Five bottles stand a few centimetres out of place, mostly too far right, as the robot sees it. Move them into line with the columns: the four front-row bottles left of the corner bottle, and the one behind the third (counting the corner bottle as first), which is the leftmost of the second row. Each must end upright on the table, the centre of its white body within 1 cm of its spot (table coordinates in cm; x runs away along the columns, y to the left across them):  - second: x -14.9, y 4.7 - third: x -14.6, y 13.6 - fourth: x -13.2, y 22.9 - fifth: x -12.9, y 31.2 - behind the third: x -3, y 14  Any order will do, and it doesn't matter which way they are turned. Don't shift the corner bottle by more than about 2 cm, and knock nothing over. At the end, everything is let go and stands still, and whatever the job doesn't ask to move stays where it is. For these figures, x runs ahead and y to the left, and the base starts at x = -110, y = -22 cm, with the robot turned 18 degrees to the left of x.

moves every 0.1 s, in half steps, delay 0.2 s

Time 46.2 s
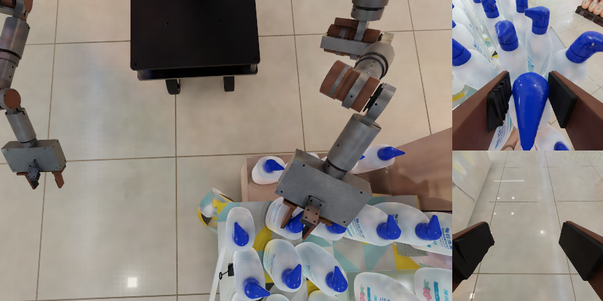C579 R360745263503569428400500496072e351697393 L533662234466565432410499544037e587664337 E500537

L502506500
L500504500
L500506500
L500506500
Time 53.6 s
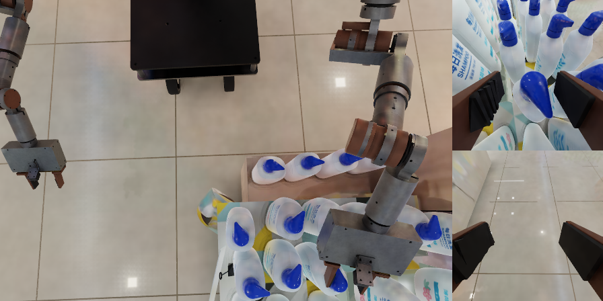C579 R360745263503569428400500496072e351697393 L556660208484564425402499520055e587652328 E500537

L498510494
L498510494
L498510494
L498508496
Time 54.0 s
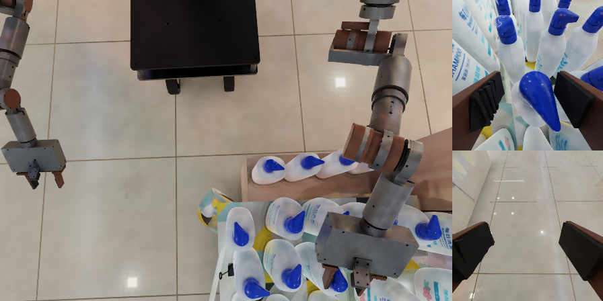C579 R360745263503569428400500496072e351697393 L555662207484564425402499520055e586652328 E500537

L500504500500500500470
L500500500500500500470
L500500500500500500489
L500500500500500500489
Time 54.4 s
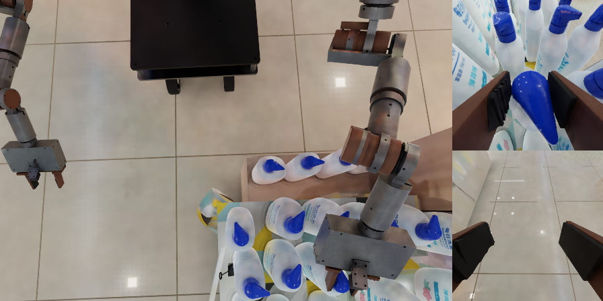C579 R360745263503569428400500496072e351697393 L555663206484564425402499520037e586652328 E500537

L500500500500500500489
L500488500
L500478500
L506480498
L514484497
